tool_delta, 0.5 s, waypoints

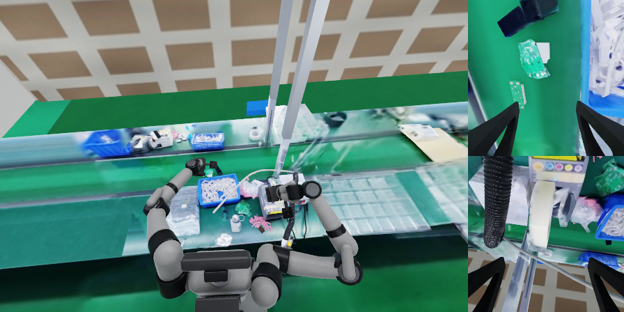R 194 848 465, 5 86 51, -98 13 -13, 89. L -233 1039 728, 3 96 28, 3 27 -96, 63. Camera 1160, -2 78 63, 100 3 0

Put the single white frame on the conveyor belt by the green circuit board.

R500501500500500500499 L471564478492500508486
